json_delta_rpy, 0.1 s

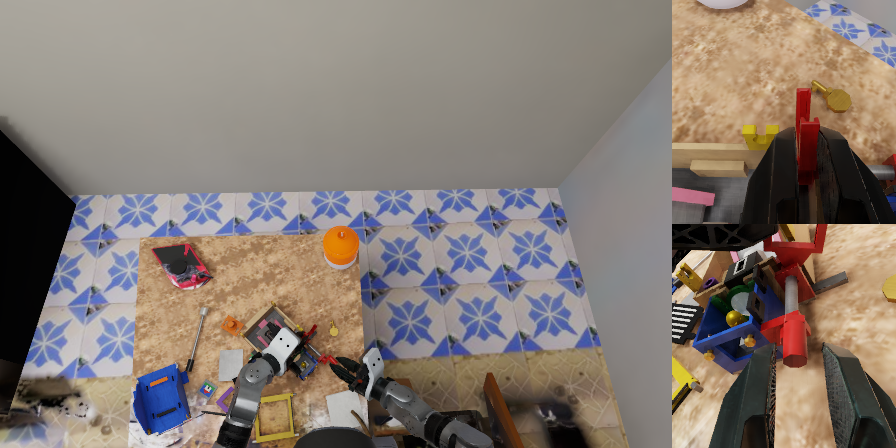R 254 -11 41, 54 79 -28, 63 -60 -49, 21. L 314 62 73, 62 -59 -51, -69 -72 0, 8. Camera 73 13 1146, 44 -3 -90, -3 -100 2

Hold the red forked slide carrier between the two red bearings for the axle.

{"right": {"position": {"x": -1.4, "y": -1.9, "z": 1.7}, "grip": 0.26}, "left": {"grip": 0.00}}
